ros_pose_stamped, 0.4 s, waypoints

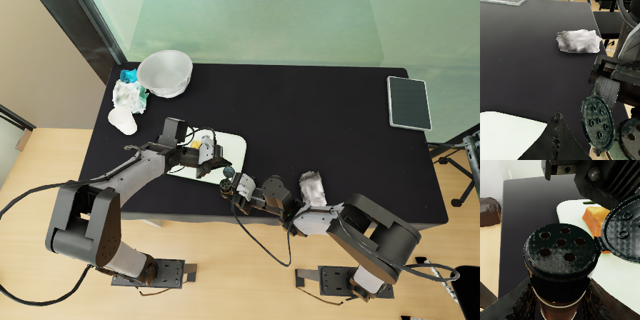R 250 84 66, 32 89 -32, 94 -33 -1, 37. L 315 82 115, 2 -91 -42, -100 -3 2, 0. Camera 38 27 805, 39 2 -92, 4 -100 -1
right_pose: {position: {x: 0.2499, y: 0.0839, z: 0.0665}, orientation: {x: -0.664, y: -0.467, z: -0.476, w: 0.338}}
right_gripper: {position: 0.0372}
left_pose: {position: {x: 0.3146, y: 0.0817, z: 0.1155}, orientation: {x: 0.609, y: -0.581, z: 0.382, w: 0.382}}
left_gripper: {position: 0.0000}

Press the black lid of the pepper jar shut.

right_pose: {position: {x: 0.2423, y: 0.0816, z: 0.0529}, orientation: {x: -0.662, y: -0.485, z: -0.463, w: 0.335}}
right_gripper: {position: 0.0000}
left_pose: {position: {x: 0.3146, y: 0.0816, z: 0.1076}, orientation: {x: 0.613, y: -0.585, z: 0.379, w: 0.371}}
